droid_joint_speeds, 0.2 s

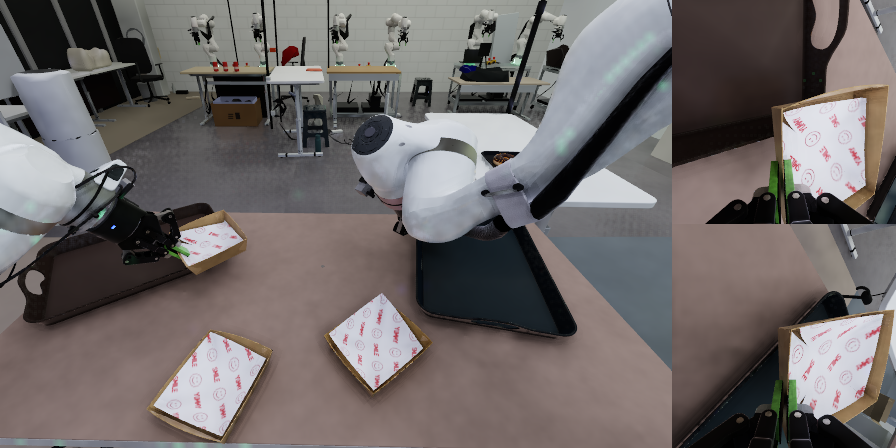R joints -5 15 35 -118 -62 126 25, 607 -231 92, 46 -45 -77, 54 -55 64, 8. L joints -40 -13 31 -151 -50 158 0, 494 295 88, 34 -45 -83, 50 -66 56, 7. Camera 12 -30 493, 82 0 -57, 0 -100 0

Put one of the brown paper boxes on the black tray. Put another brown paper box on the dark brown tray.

[0.10, 0.19, -0.06, 0.30, 0.16, -0.41, 0.19, 0.91, 0.04, 0.13, 0.15, 0.17, -0.02, -0.16, 0.15, 0.92]
